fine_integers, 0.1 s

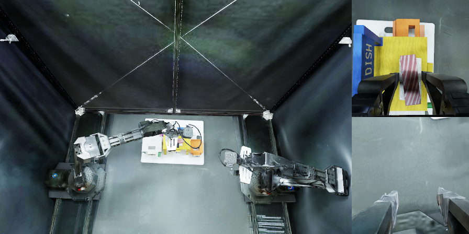R 35 -268 258, 6 36 -93, 99 -16 0, 33. L 191 -15 145, -1 -34 -94, -100 -1 2, 36. Camera -177 10 1254, 42 -2 -91, 2 -100 3
3525,-26831,25794,-21914,-18611,-4087,3284,19135,-1499,14511,20424,-20091,3401,3598

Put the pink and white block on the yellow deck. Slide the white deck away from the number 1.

3651,-26631,25049,-22190,-18715,-3744,3145,18908,-1543,13482,20348,-20202,3253,0
